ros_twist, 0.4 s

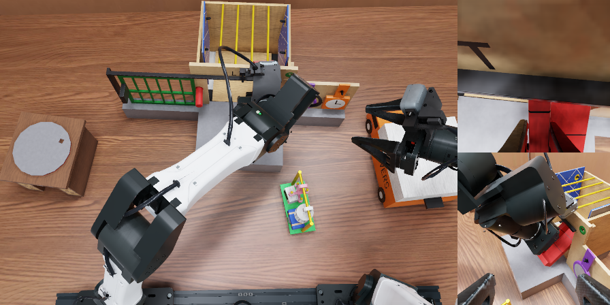R 277 -196 312, 45 82 -36, 88 -48 -1, 59. L 413 -38 141, 69 5 -72, 3 -100 -4, 12. Camera 32 31 893, 33 0 -94, -2 -100 0

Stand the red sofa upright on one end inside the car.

right_twist: {linear: {x: 0.000, y: 0.000, z: 0.000}, angular: {x: 0.00, y: 0.00, z: 0.00}}
right_gripper: {position: 0.060}
left_twist: {linear: {x: 0.042, y: -0.003, z: 0.005}, angular: {x: -0.02, y: -0.44, z: -0.01}}
left_gripper: {position: 0.000}
